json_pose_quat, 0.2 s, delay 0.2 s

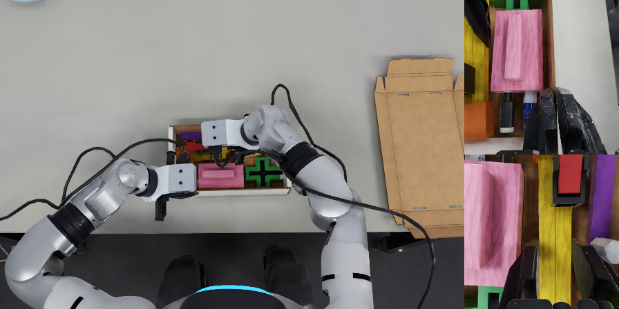R 340 21 21, -3 41 -91, 99 12 2, 26. L 248 85 48, 5 -64 -77, -100 -5 -2, 2. Camera 60 6 938, 28 1 -96, 3 -100 0
{"right": {"position": [0.340, 0.021, 0.021], "rotation": [0.151, -0.648, -0.732, -0.145], "gripper": 0.026}, "left": {"position": [0.248, 0.085, 0.048], "rotation": [0.230, 0.680, -0.648, 0.253], "gripper": 0.002}}

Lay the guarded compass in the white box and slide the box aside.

{"right": {"rotation": [0.150, -0.648, -0.732, -0.145], "gripper": 0.041}, "left": {"position": [0.249, 0.085, 0.047], "rotation": [0.229, 0.681, -0.648, 0.253], "gripper": 0.000}}
